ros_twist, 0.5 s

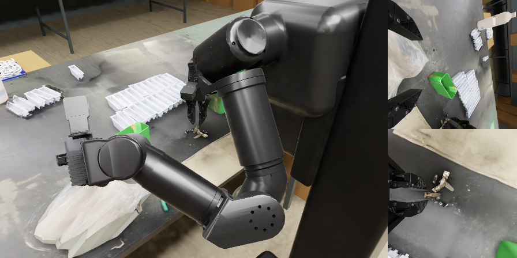R 410 -25 31, 0 0 -100, 84 54 0, 22. L 263 447 205, 75 -30 -59, -37 -93 0, 103. Camera -404 630 740, 64 -50 -58, -62 -79 0

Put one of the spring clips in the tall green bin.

right_twist: {linear: {x: 0.001, y: 0.001, z: -0.015}, angular: {x: 0.00, y: 0.00, z: 0.00}}
right_gripper: {position: 0.021}
left_twist: {linear: {x: 0.000, y: 0.000, z: 0.000}, angular: {x: 0.00, y: 0.00, z: 0.00}}
left_gripper: {position: 0.103}
